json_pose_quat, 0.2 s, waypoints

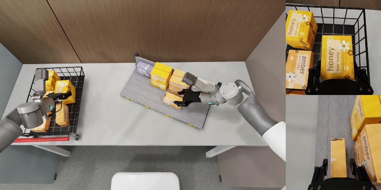R 515 -170 107, 31 64 -71, 90 -43 1, 48. L 529 390 143, 70 6 -72, 8 -100 -1, 63. Camera 139 -25 879, 45 3 -89, 0 -100 -3
{"right": {"position": [0.515, -0.170, 0.107], "rotation": [0.201, -0.781, -0.493, -0.326], "gripper": 0.048}, "left": {"position": [0.529, 0.390, 0.143], "rotation": [0.017, -0.926, -0.034, -0.376], "gripper": 0.063}}

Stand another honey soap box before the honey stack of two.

{"right": {"position": [0.515, -0.169, 0.114], "rotation": [0.203, -0.780, -0.493, -0.327], "gripper": 0.050}, "left": {"position": [0.530, 0.389, 0.169], "rotation": [0.015, -0.923, -0.034, -0.383], "gripper": 0.022}}
